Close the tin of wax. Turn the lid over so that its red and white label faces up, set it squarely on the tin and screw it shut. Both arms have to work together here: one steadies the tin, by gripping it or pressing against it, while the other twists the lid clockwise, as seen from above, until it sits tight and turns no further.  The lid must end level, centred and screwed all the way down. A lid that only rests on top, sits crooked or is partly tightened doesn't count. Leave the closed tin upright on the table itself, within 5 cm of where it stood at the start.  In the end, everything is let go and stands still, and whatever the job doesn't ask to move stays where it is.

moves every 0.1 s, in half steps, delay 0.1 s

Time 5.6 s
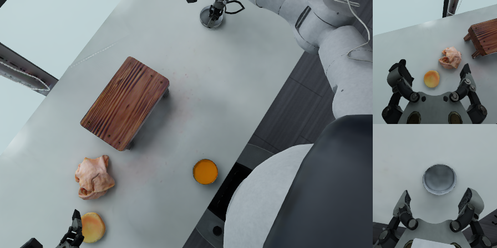C581 R531718397482598505528500596121e590638334 L411675210445556562575501566121e516671158

R492494503
R493494504
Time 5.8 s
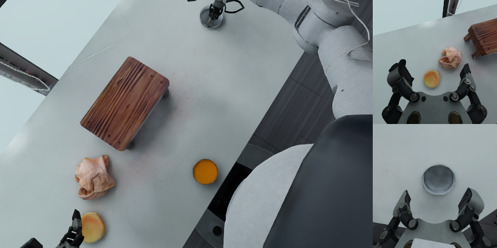C581 R531718398481598505529501596121e590638334 L411675210445556562575501566121e516671158

R493494504
R495494503
R497496502
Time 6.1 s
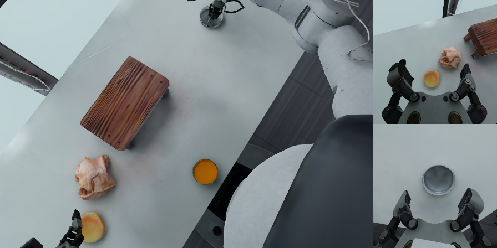C581 R530718398481598505529501596121e590638334 L411675210445556562575501566121e516671158

R497496502
hold
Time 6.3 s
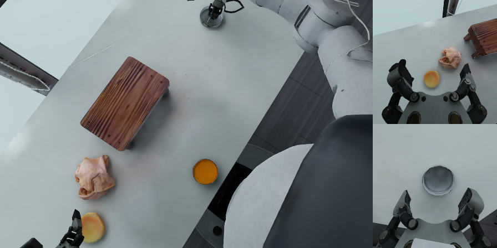C581 R530718398480598505529501596121e590638334 L411675210445556562575501566121e516671158

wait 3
R499508503
R499514506
R502530506
